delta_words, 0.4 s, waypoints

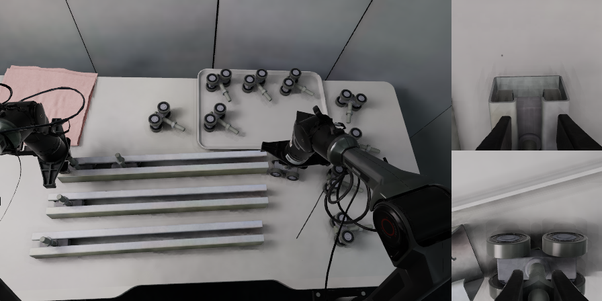R 230 780 338, 5 99 14, 98 -2 -21, 18. L -324 789 315, 0 100 0, -9 0 100, 30. Camera 843, 8 90 42, 100 -9 0

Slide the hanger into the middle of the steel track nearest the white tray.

R up 8 away 10 tipaway 1 cw 1 close 18 L down 14 near 6 tipnear 1 open 1
